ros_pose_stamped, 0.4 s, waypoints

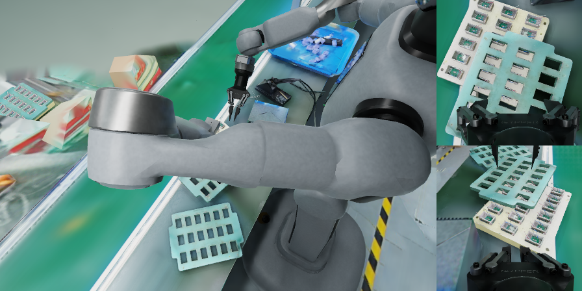R 397 -112 46, -15 70 -70, 98 20 -2, 15. L 352 123 57, 3 -28 -96, -100 -7 -1, 94. Camera 97 509 904, 28 -47 -84, -86 -51 0
right_pose: {position: {x: 0.3975, y: -0.1115, z: 0.0464}, orientation: {x: -0.585, y: -0.712, z: -0.239, w: 0.304}}
right_gripper: {position: 0.0149}
left_pose: {position: {x: 0.3520, y: 0.1232, z: 0.0574}, orientation: {x: 0.723, y: -0.677, z: 0.106, w: 0.092}}
left_gripper: {position: 0.0936}

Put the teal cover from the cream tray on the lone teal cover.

right_pose: {position: {x: 0.3974, y: -0.1115, z: 0.0464}, orientation: {x: -0.586, y: -0.713, z: -0.239, w: 0.303}}
right_gripper: {position: 0.0160}
left_pose: {position: {x: 0.3563, y: 0.1201, z: 0.0541}, orientation: {x: 0.725, y: -0.674, z: 0.112, w: 0.088}}
left_gripper: {position: 0.0932}
